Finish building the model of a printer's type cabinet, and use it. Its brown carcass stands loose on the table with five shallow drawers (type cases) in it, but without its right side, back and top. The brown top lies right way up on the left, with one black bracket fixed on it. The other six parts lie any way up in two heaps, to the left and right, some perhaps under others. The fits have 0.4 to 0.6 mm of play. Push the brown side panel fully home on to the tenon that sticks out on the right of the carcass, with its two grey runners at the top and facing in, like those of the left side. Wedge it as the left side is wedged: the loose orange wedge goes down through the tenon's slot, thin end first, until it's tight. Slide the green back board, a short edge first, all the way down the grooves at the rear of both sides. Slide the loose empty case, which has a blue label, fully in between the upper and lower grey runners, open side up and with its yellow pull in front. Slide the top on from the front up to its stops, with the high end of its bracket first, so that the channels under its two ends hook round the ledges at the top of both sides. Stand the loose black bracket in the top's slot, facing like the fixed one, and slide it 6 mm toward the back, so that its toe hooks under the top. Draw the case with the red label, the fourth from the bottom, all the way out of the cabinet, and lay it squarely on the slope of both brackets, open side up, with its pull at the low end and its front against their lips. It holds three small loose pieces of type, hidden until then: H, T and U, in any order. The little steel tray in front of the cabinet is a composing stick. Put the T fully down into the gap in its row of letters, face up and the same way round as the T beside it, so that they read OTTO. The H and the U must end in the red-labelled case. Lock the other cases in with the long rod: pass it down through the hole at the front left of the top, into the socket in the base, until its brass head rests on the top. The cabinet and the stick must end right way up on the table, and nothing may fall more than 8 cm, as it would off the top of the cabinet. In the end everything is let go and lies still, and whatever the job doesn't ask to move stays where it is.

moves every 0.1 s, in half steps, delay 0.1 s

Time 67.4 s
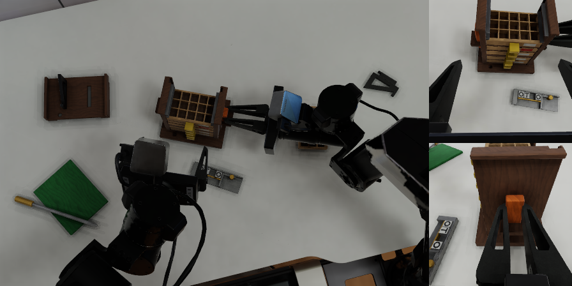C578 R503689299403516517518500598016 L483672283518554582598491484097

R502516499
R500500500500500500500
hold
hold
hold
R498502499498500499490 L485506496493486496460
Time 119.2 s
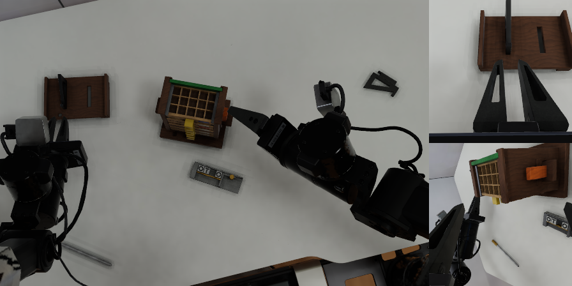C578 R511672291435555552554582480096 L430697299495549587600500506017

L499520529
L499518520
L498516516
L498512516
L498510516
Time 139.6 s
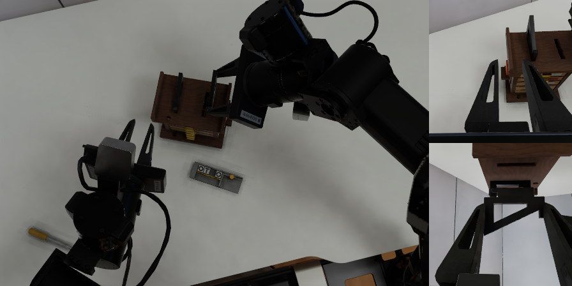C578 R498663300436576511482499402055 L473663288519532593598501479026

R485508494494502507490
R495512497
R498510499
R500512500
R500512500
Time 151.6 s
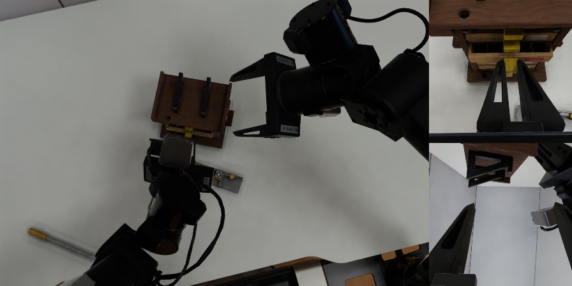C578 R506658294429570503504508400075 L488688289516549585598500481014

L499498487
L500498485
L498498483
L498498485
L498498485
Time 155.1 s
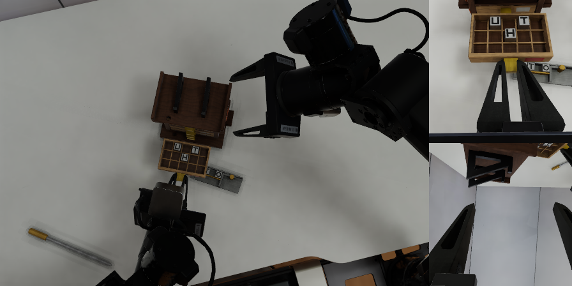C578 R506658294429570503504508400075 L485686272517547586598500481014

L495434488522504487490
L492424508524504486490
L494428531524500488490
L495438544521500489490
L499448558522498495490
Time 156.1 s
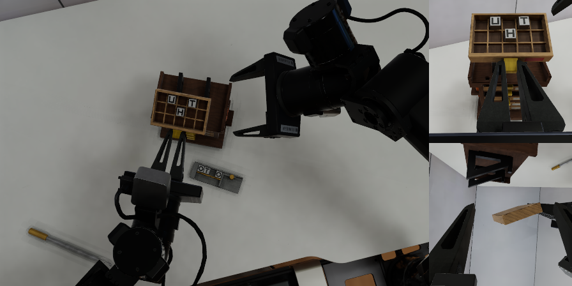C578 R506658294429570503504508400075 L486661286520510597598497480014

L515532537
L513534530501498502490
L512528526503498503490
L506520516
L503520511
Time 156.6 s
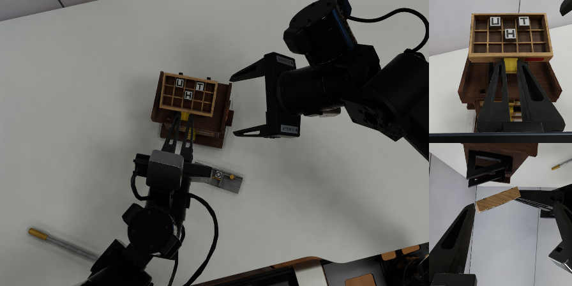C578 R506658294429570503504508400075 L489665293519506598598499481014

L501518511
L501520511
L502524509
L500524508
L500518506
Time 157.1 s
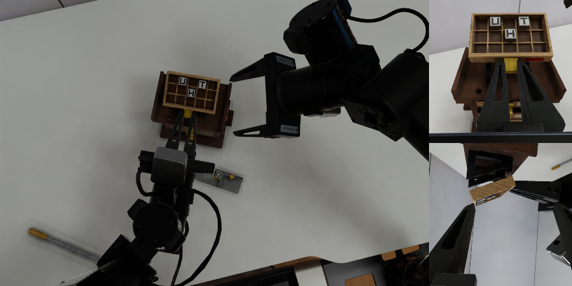C578 R506658294429570503504508400075 L489668294518505598598499482014

L498512506
L499506504
L499504504
L499504502
L499504502
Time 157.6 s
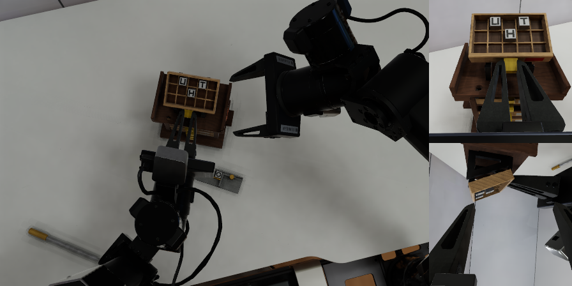C578 R506658294429570503504508400075 L489669295518506598598499482014

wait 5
L499502502
L499504502
L499506502
L500508500
L500506500
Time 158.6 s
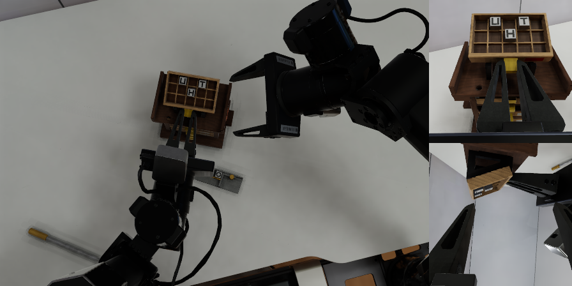C578 R506658294429570503504508400075 L489670295518506598598500482014

L500506500
L502504501
L502504501
hold
hold
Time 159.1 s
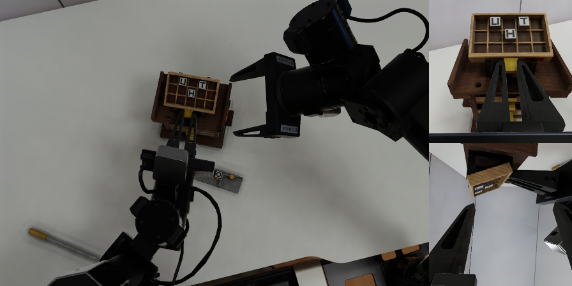C578 R506658294429570503504508400075 L489671295518506598598500482014

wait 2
R527492501503506505500 L500502500498500499514
R551484503504512509500 L500502500498500499511
R573480505505518514500 L498496491500500500508
R577482507506520516500 L498492483
R563492506503516511500 L496492483
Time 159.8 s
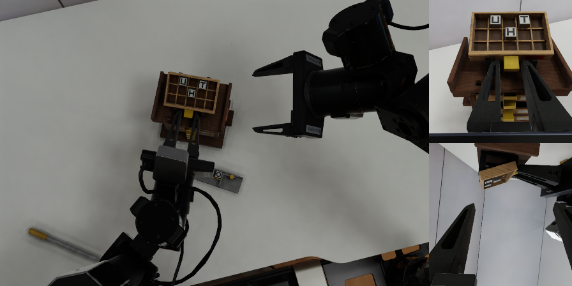C578 R515655295424564510496511401075 L489672295518507598598500482024

R533498500500508506500 L497490479
R510502501 L494492476
R502506501 L495494472
L495492472
L502482476492498500500
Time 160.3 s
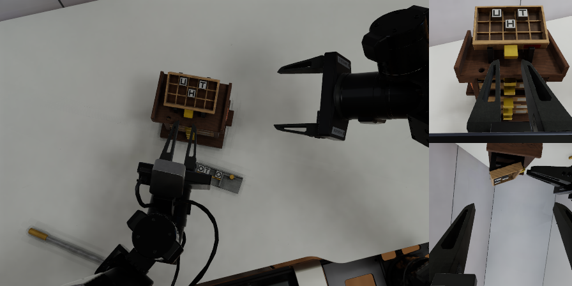C578 R521654295422561515490512401075 L488671290518507598598500482024

L509472482484496500500
L516446500478496498495
L519428515476496498495
L511436513486496496500
L508448519488498497500
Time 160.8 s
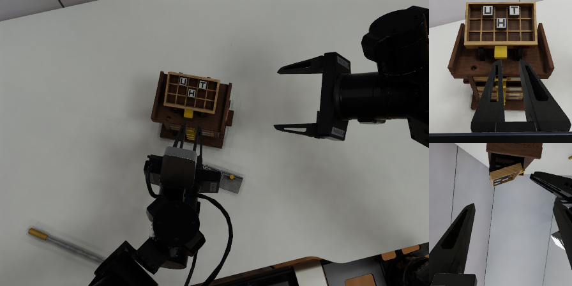C578 R521654295422561515490512401075 L491667289515526595599500485019

L508472525481502501500
L510474532482502499500
L504482526488500499500
L503496521491500502500
L504504517493500502500
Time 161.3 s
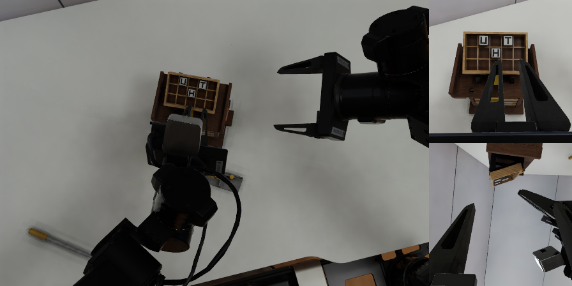C578 R521654295422561515490512401075 L493661294516538591599499484019

L503504519
L502506517496500501500
L502506517494500500500
L502504517
L500502515
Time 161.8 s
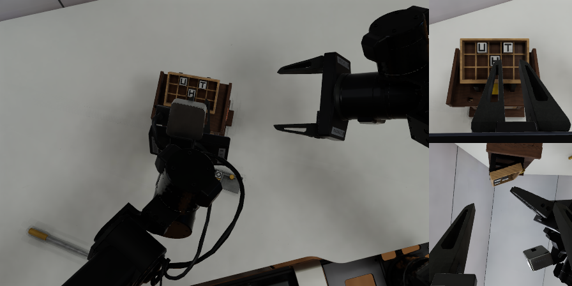C578 R521654295422561515490512401075 L494661297516542589599499483019

L500504508
hold
hold
hold
hold
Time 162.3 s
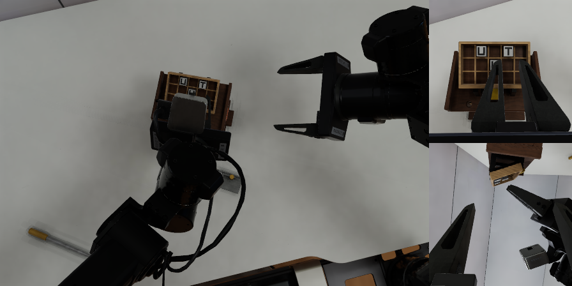C578 R521654295422561515490512401075 L494662299516542589599499483019

hold
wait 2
L500504508498502501500
L502506515
L501508519
L502510515
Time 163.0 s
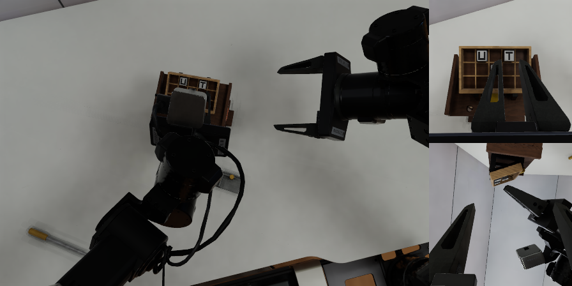C578 R521654295422561515490512401075 L494662301516543589598498483019

L500510515
L502510515
L502510515
L503508513
L502506509
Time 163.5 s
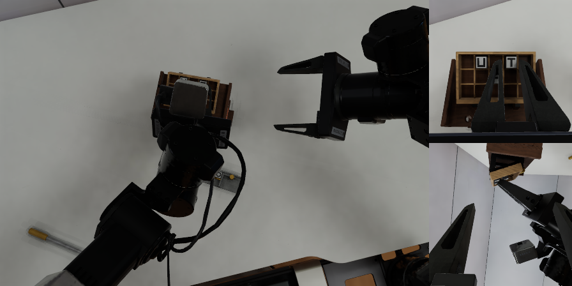C578 R521654295422561515490512401075 L494664304516544588598499483019

L501502504
L502500501502500501481
L502500501502500501481
L500500500500500500491
L501502498500502500491
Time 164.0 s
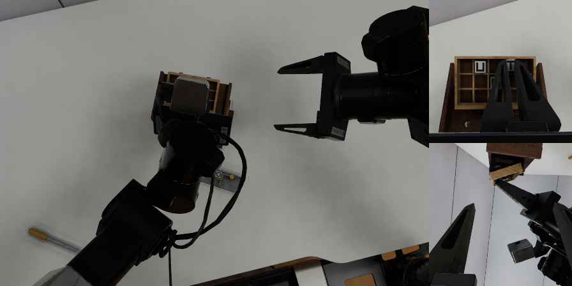C578 R521654295422561515490512401075 L495664305516543589598499483010

L501502498500500500491
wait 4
L500498500
L500496500
L501492498
L501488496
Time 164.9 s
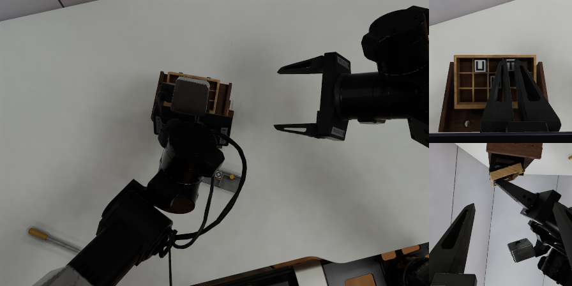C578 R521654295422561515490512401075 L495665304516544589598499483010

L501486496
L502482494
L500478492
L501472490
L500470484
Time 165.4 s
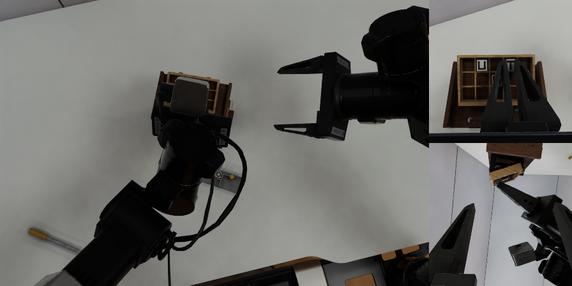C578 R521654295422561515490512401075 L494663303515544588599500483010

L499470479
L497480462496504501491
L497488448491508502491
L499496434485510502491
L499504423479510503491
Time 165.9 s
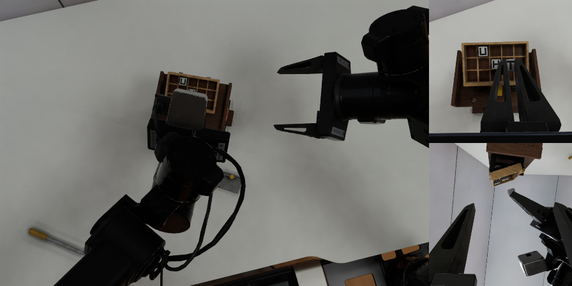C578 R521654295422561515490512401075 L493660296516549586598501481010

L501500449487508501491
L505514458487510503491
L508538453480510505491
L509542457480508507491
L514550471482508506491
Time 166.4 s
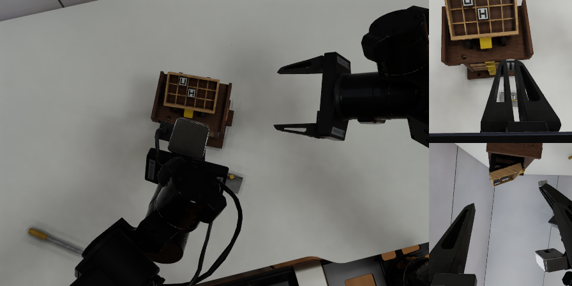C578 R521654295422561515490512401075 L494665284519562576597501474010

L520562478483508504491
L516552486486506505491
L514558487486506505491
L516568488485504502491
L511556488487502503491
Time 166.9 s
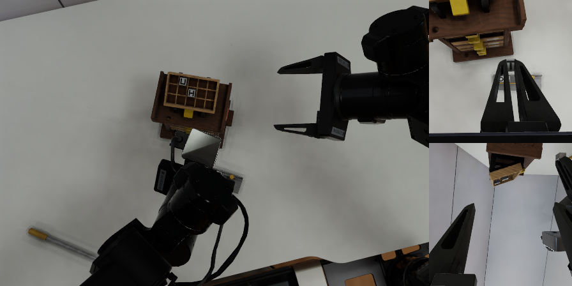C578 R521654295422561515490512401075 L496676279521571568595501470010

L509562488489502503491
L509566490491504502491
L507568487489504503491
L505550489491502504491
L504540493494502500491
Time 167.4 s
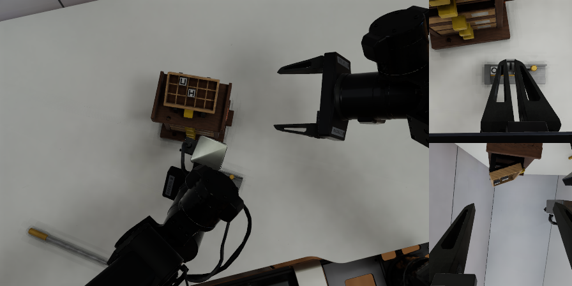C578 R521654295422561515490512401075 L498690277520576562595500469010

L503536495
L499536496496500501491
L499532496
L501522498
L501520498
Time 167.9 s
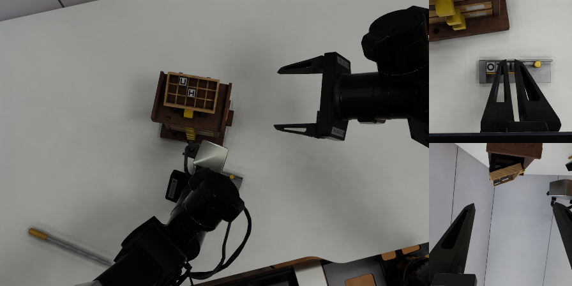C578 R521654295422561515490512401075 L498696277521577560595500468010

L501518498
L501520496
L501520498
L501518498
L501514498
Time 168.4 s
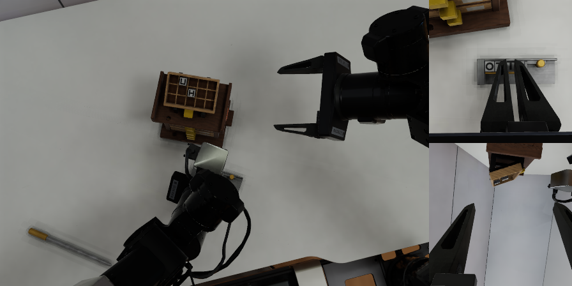C578 R521654295422561515490512401075 L498700276521577560595500468010

L501508498
L501504498
L501504498
L501504498
hold
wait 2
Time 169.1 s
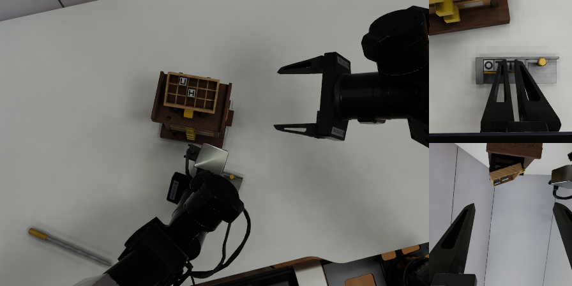C578 R521654295422561515490512401075 L498701276521577560595500468010

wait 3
L499504502
L499506502
L500508500
L500508500
L499506498
L499506496
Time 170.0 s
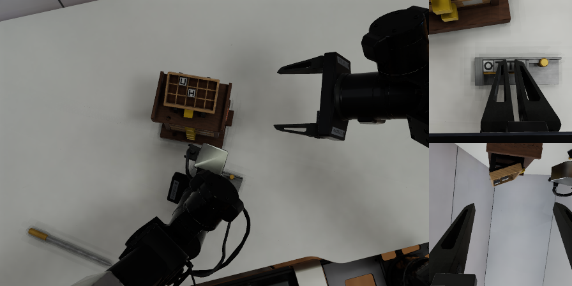C578 R521654295422561515490512401075 L498702276521577560595499468010

L499502496
L499502496
L501504496
L499506498
L499506498
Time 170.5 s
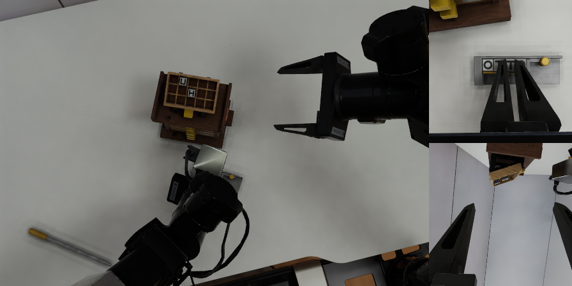C578 R521654295422561515490512401075 L498703276521577560595499468010

L499508498
L501506498
hold
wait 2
R495526486500494492500 L500500500
R489552470498488483500 L499498504
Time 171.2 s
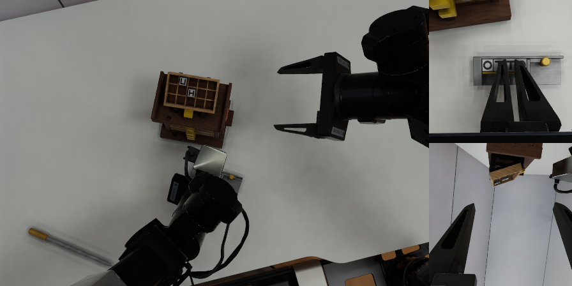C578 R521655295422561515491512401075 L498703276521577560595499468010

R489550470498488485500
R492554469496488483500 L500500500498500501521
R497562464497486479500 L500500500498500501521
R495558462495484480500 L499500502500500500517
R498534477495492488500 L502488501
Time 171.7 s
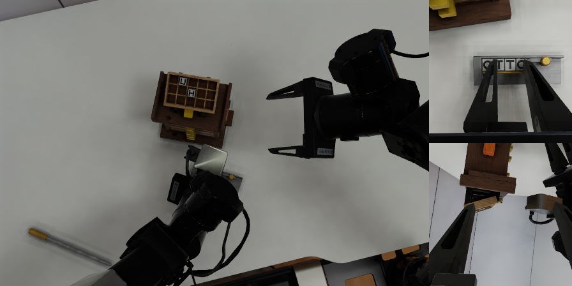C578 R519667288431572507503512401075 L498703276521578559595499468028

R500512494 L504474499
R501504498 L502466499
L505462503
L495462503500496494500
L485466500498490493500
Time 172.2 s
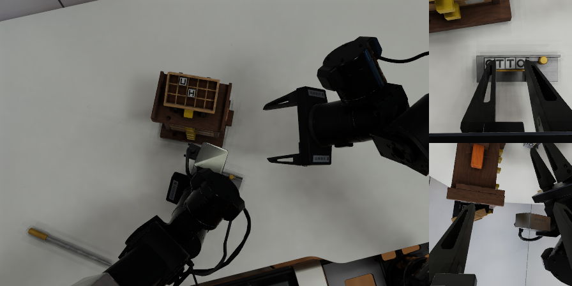C578 R519670286433574504505510401075 L498700276520579558595500468030

L468474498492480492491
L452480494486472490491
L440486491482468489494
L438486490480468489500
L435486489482468491500
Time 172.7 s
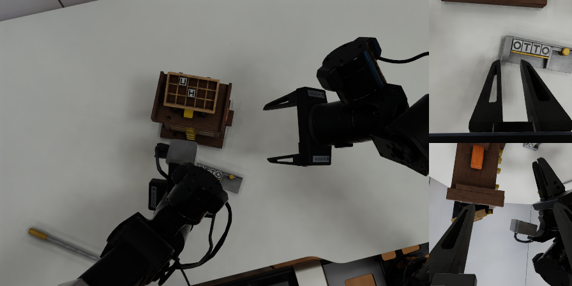C578 R519670286433574504505510401075 L488699273513586550599491489022

L435486489484466492500
L433488487482466489500
L433488487482468489500
L430488484484468492500
L428490481486466492500
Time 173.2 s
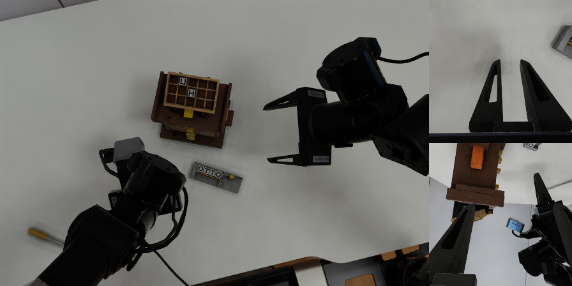C578 R519670286433574504505510401075 L472699269507593536597485520021

L428488481486466492500
L428488483484466492500
L428488483484466490500
L428488483484464490500
L426488481486464492500
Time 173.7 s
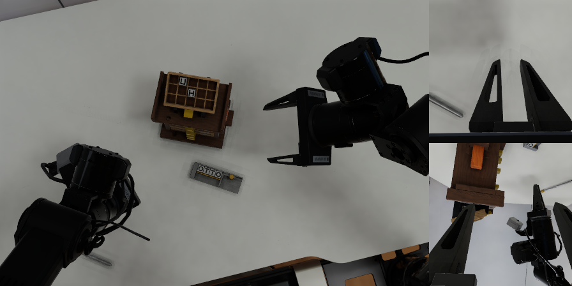C578 R519670286433574504505510401076 L455699263505598521586485548021

L426488481486464492500
L427488479486464492500
L427490479486464490500
L427490479486464492500
L429490478485466494500
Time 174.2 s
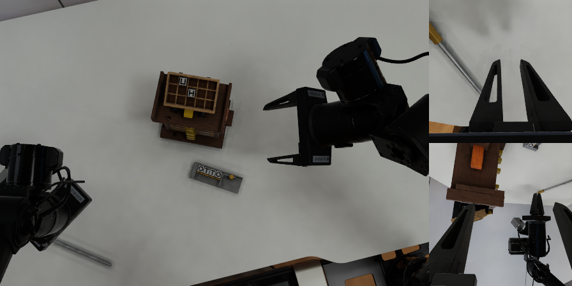C578 R519670286433574504505510401076 L438697257507599508567489573021

L455492488491478496500
L461496490491480496500
L462496488491480494500
L460496488491480494500
L471496492495486497500
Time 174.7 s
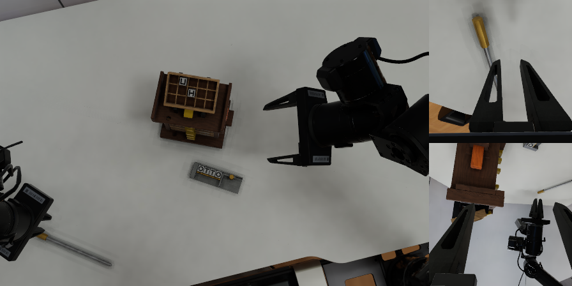C578 R519670286433574504505510401076 L427696253511599499551495586021

L477498494495488497500
L481500495495488497500
L481502495497488497500
L485502496497490497500
L485502496496490499500
